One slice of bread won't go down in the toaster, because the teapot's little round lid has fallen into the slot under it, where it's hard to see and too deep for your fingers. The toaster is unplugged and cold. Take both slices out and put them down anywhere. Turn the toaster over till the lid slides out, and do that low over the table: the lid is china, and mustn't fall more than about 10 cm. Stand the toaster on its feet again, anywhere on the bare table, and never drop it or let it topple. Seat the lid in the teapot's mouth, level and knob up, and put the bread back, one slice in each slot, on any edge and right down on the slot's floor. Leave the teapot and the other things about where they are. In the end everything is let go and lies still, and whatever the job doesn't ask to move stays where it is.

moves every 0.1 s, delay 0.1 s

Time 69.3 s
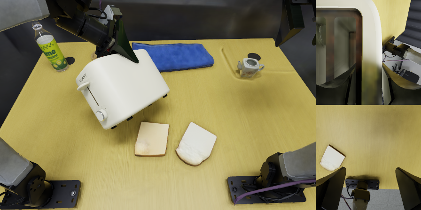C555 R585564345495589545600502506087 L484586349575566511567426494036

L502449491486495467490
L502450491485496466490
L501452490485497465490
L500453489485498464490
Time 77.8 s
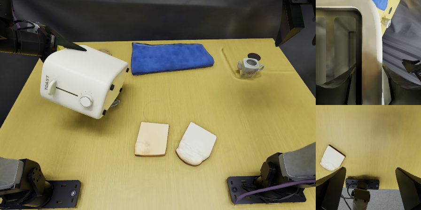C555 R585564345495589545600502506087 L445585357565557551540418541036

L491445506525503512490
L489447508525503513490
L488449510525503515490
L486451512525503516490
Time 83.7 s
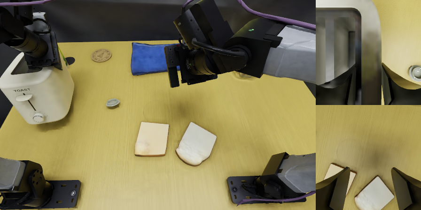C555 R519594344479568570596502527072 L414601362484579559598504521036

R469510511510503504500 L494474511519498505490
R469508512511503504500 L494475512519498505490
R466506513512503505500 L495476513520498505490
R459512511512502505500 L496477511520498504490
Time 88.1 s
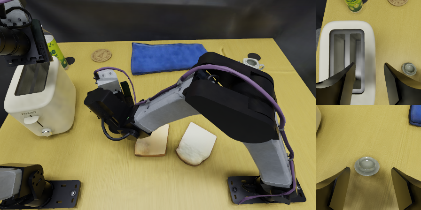C555 R460625349465533588593499537072 L417583352482562576598503521049

R498500500 L503500484495498497500
R498500500 L503503486495498497500
R498500500 L503504486495498497500
L504503487495498497500
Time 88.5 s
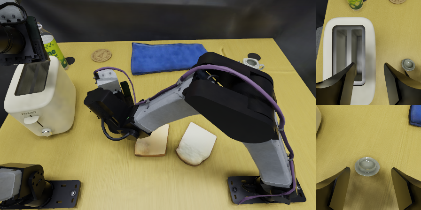C555 R460625349465533588593499537072 L417579349481563575598504521049

L504502488496498496500
L503503490496498496500
L502506491496498497500
L502508493496499497500
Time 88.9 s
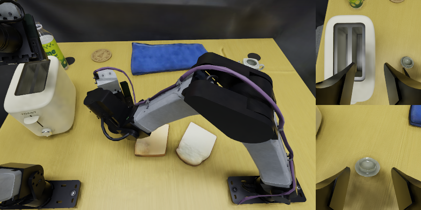C555 R460625349465532588593499537072 L418577347481563575598503521049

L502509494496499497500
L502508494497499497500
L502508494497499497500
L502508495497499497500
L502509495497499497500
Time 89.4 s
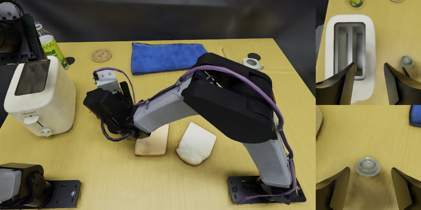C555 R460625349465532588593499537072 L418577347481564575598503521049

L502509495496499497500
L502510495496499497500
L503510495496499497500
L503509495496499497500
L502509495497499497500
L502509495497499497500
L503509496497499497500
L503509496497499497500
L503509496497499497500
L502509496497499497500
L503509496497499497500
L502509496497499497500
L502509496496499497500
L502509496496499497500
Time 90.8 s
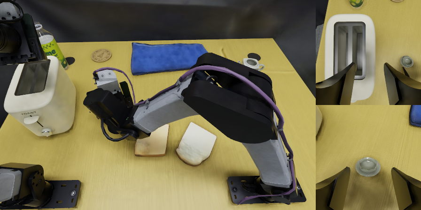C555 R460625349465532588593499537072 L418577347481564575598503522049

L502509496497499498500
L502508497497499498500
L502508497497499498500
L502508497497499498500
R498511503500505500500 L502508497497499498500
R496522506499511499500 L502508497497499498500
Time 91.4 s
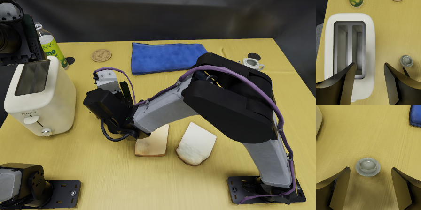C555 R459625350466532588593499537072 L418578346482564574598503522049

R495531509499514499500 L501508497497500498500
R498535508498515499500 L501507498
R503528507498512500500 L501506498
R505520505499509501500 L501506499
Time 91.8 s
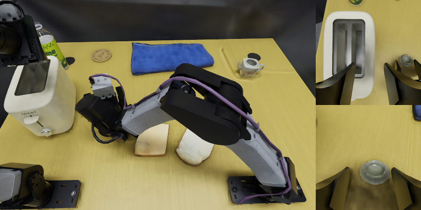C555 R455634353476531592597499526072 L418578346482565574597502523049

R508515506499507501500 L501506499
R509513509499506501500 L501506499
R509512508499504500500 L501505499
R509512506499503499500 L501506499
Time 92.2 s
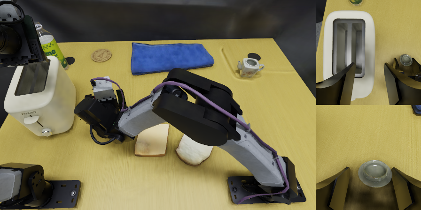C555 R455636354479530593597501522072 L418578346482565574597502523049

R508512503498502499500 L501506499
R508512503498502498500 L501505499
R508512503498502498494 L501505499
R508512503498502498494 L501505499
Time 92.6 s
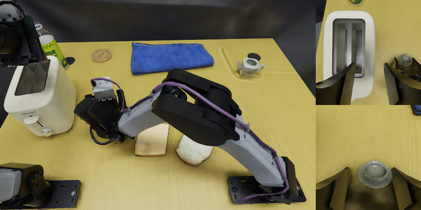C555 R455636354479529593598501522071 L418578346482565574597502523049

R508512502497501498487 L501505500
R507512502497501498487 L501505500
R507512502497501498487 L501505500
R506512502497501499487 L501505500
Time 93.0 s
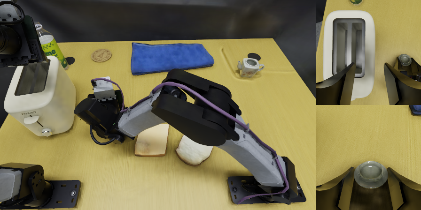C555 R456636354480529594598501521055 L418578346482565574597502523049

R506512502497501499487 L501505500
R506512502497501499494 L501505500
R506512502497501498494 L501505500
R506512502497501498494 L501505500
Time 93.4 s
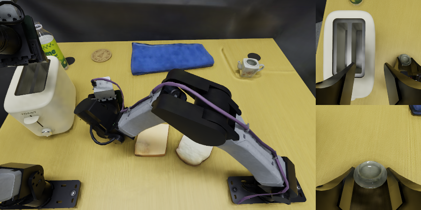C555 R455636354480529594598501521055 L418578346482565573597502523049

R506512502497500498504 L501505500
R506502500497500498500 L501504499
R505493499497499497500 L500503499
R504483497497499497500 L500503499
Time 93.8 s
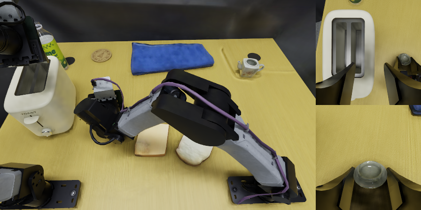C555 R455636354480529594598501520055 L418579346482566573597502522049

R504474496497498496500 L500503499
R504475497497498497500 L500503499
R504476499 L500503499
R501476500 L500502499
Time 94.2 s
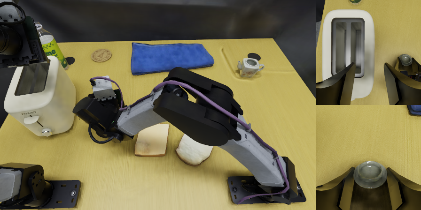C555 R457636354482531593598497520055 L419579346482566573597502522049

R499476500
R499476500
R499476501
R499476501
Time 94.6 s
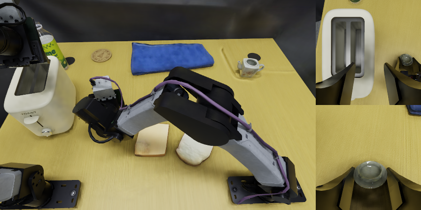C555 R457636354482532593598496520055 L419579345482566573598502522049

R499476500
R498476500
R499476501
R499476501
R499476501
R498476500
R499476500
R499476501
R499476501
R499476501
R498476500
R499476501
R499476500
R499476501
R498476500
R499476501
R498476500
R499476501
R512469502493499501500
R525463503487499500500
R529460502485499500500
R540463504481499499500
R547476500478499496500
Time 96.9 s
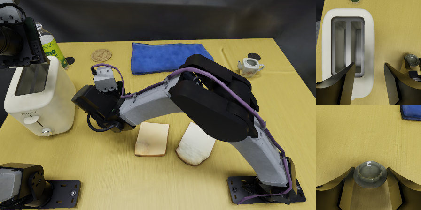C555 R461627355481539590598498521055 L419579345482566573598502522049

R544490494479498494500
R547495490477498494500
R550495487475497494500
R544494487478498495500
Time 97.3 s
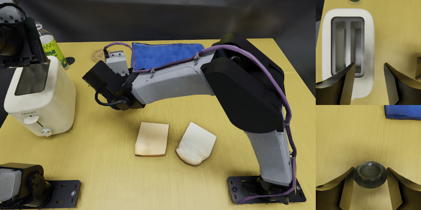C555 R471623357484555582598497521055 L419579345482566573598502522049

R547491488477498496500
R548492485475498496500
R541492484478498497500
R544491484477498497500
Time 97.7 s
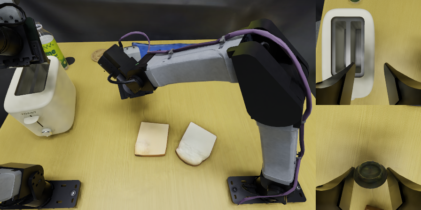C555 R484623357487570570597496522055 L419579345482566573598502522049

R545489482476498497500
R537487483480498498500
R540485484479497498500
R541484483478496498500
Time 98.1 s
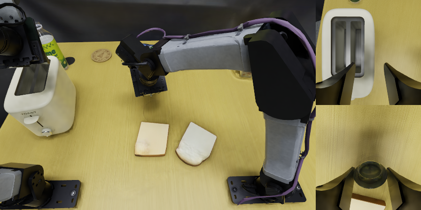C555 R497625356493584553598495521055 L419579345482566573598502522049

R534483483481496499500
R540483483480496498500
R542484480477496498500
R535483481480496499500
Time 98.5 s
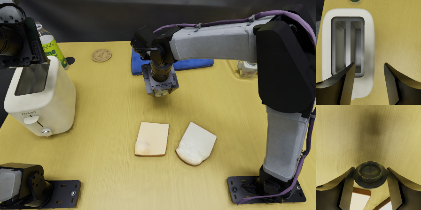C555 R507625355496593537598496522055 L419579345482566573598502522049

R540485481479496498500
R543489477476496497500
R536490476478495498500
R541494476476496497500
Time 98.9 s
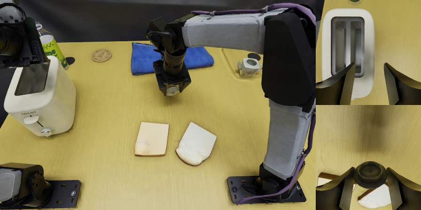C555 R516623355497597525598497522055 L419579345482566573598502522049

R544499473472496496500
R537501473474496496500
R541502472473497496500
R543502469472496496500
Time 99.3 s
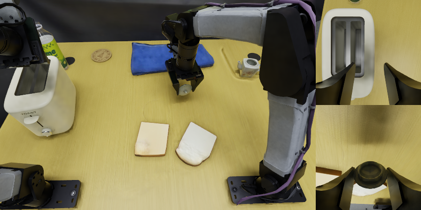C555 R529624355502600508597496523055 L419579345482566573598502522049

R537499470474496497500
R541501470473497497500
R543502467472497497500
R539502467473498497500
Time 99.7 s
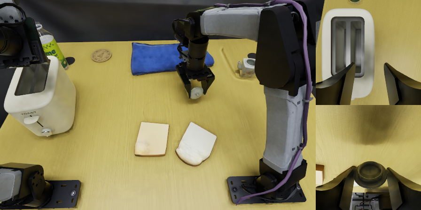C555 R539627353506600493597496525055 L419579345482566573598502522049

R541504467472498497500
R541504467472498497500
R541503467472498498500
R533504468476499499500
